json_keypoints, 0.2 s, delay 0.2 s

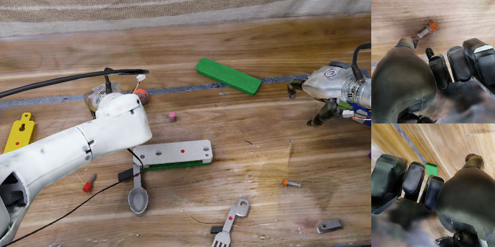R 539 -310 141, 20 6 -98, -94 -28 -20, 62, tips -17 -124 248, -16 -198 249, 5 -144 145, 30 -140 147, 46 -147 132. L 673 108 35, 8 -8 -99, 78 62 1, 21, tips -44 149 232, -43 180 231, -22 150 141, 1 149 140, 15 160 128. Camera 29 42 881, 57 -9 -82, -15 -99 0
{"right": {"points": [516.0, -316.9, 258.6, 578.1, -298.1, 149.5, 500.8, -321.2, 132.7], "thumb": [-17.4, -123.6, 247.6], "index": [-15.8, -198.1, 248.5], "middle": [4.7, -144.0, 145.3], "ring": [29.8, -139.6, 146.7], "little": [46.4, -147.2, 132.4]}, "left": {"points": [663.7, 117.8, 153.9, 689.1, 121.3, 34.9, 656.8, 95.5, 34.4], "thumb": [-44.3, 148.9, 231.9], "index": [-43.5, 180.4, 230.7], "middle": [-21.8, 149.8, 141.5], "ring": [0.9, 149.0, 140.3], "little": [15.2, 159.9, 128.1]}}

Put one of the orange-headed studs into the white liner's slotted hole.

{"right": {"points": [516.1, -316.8, 258.7, 579.4, -297.7, 149.9, 499.7, -321.4, 132.5], "thumb": [-17.3, -123.8, 247.6], "index": [-15.7, -197.8, 248.5], "little": [46.3, -147.3, 132.4]}, "left": {"points": [657.0, 127.4, 126.9, 684.5, 124.4, 8.5, 653.6, 100.7, 8.3]}}
